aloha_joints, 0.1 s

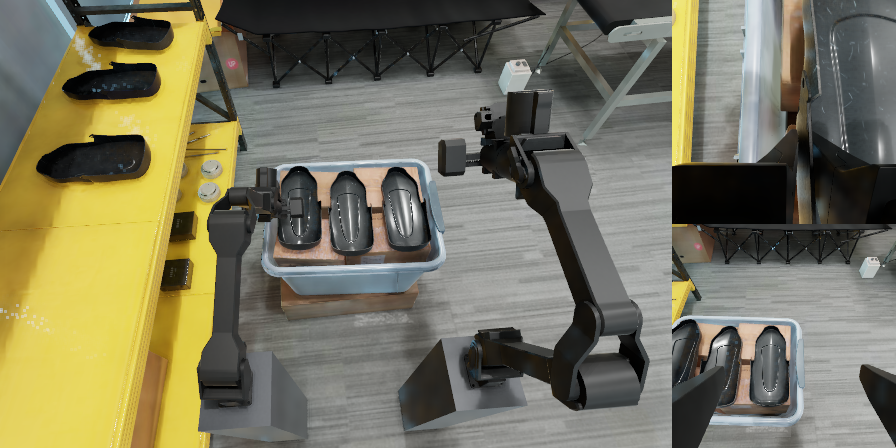R joints 0 69 74 -45 1 0, 348 -250 311, 76 -1 -65, 0 -100 1, 86. L joints -5 159 99 -2 0 -3, 550 204 -159, 47 -4 -88, -3 -100 3, 4. Camera -125 36 860, 52 -1 -86, -7 -100 -3
[-0.084, 2.770, 1.725, -0.037, 0.000, -0.057, 0.05, 0.007, 1.208, 1.285, -0.784, 0.014, -0.006, 1.00]

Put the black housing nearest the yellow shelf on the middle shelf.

[-0.079, 2.615, 1.654, -0.111, 0.003, -0.052, 0.00, 0.007, 1.208, 1.285, -0.784, 0.014, -0.006, 1.00]
